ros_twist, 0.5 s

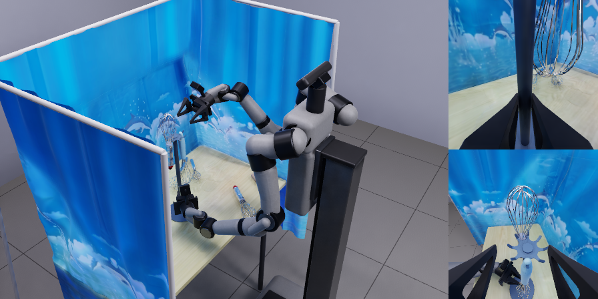R 460 120 463, 14 95 -27, 99 -14 3, 71. L 473 166 108, 83 -56 -1, -56 -83 2, 17. Camera -577 1290 1378, 49 -67 -56, -81 -59 0

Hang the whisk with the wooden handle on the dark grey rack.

right_twist: {linear: {x: 0.025, y: -0.040, z: -0.032}, angular: {x: -0.07, y: -0.21, z: -0.10}}
right_gripper: {position: 0.072}
left_twist: {linear: {x: 0.000, y: 0.000, z: 0.000}, angular: {x: 0.00, y: 0.00, z: 0.00}}
left_gripper: {position: 0.012}
